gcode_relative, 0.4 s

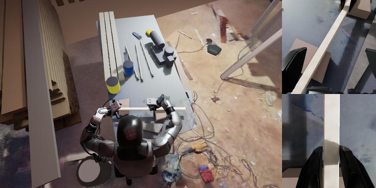R 325 -120 55, -4 49 -87, 100 0 -4, 20. L 277 82 145, 36 -75 -55, -91 -42 -2, 82. Camera -111 -23 1073, 48 -2 -88, -2 -100 1

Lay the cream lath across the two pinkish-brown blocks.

T1 G91 G1 X-0.4 Y5.8 Z-0.6 A0.2 B0.4 C2.5 S0.0
T2 G91 G1 X2.5 Y-5.4 Z-0.2 A0.1 B0.1 C-1.4 S81.8
